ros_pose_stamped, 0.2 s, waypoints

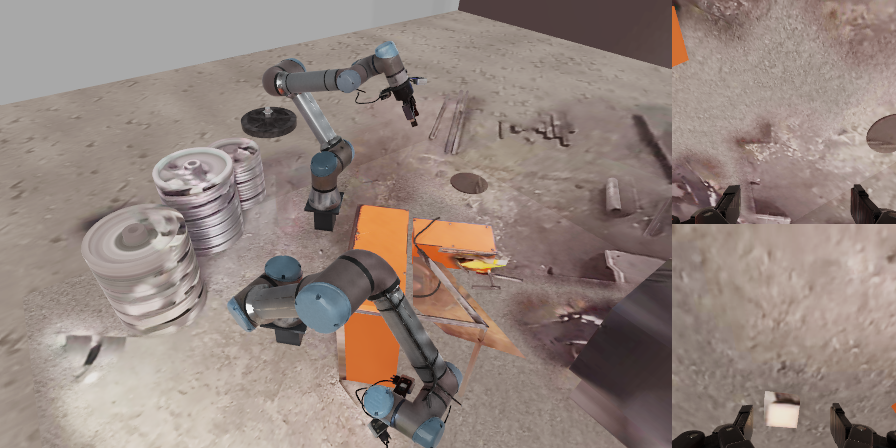R 447 -575 52, 35 32 -88, -68 74 0, 65. L 372 375 565, 48 -1 -88, 2 100 0, 87. Camera 323 -1161 1316, -14 74 -65, 98 18 0
right_pose: {position: {x: 0.4472, y: -0.5754, z: 0.0524}, orientation: {x: -0.352, y: 0.903, z: 0.090, w: 0.228}}
right_gripper: {position: 0.0653}
left_pose: {position: {x: 0.3721, y: 0.3746, z: 0.5650}, orientation: {x: 0.011, y: 0.968, z: -0.004, w: 0.250}}
left_gripper: {position: 0.0870}

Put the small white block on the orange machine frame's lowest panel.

right_pose: {position: {x: 0.4567, y: -0.5716, z: 0.0464}, orientation: {x: -0.345, y: 0.895, z: 0.102, w: 0.264}}
right_gripper: {position: 0.0656}
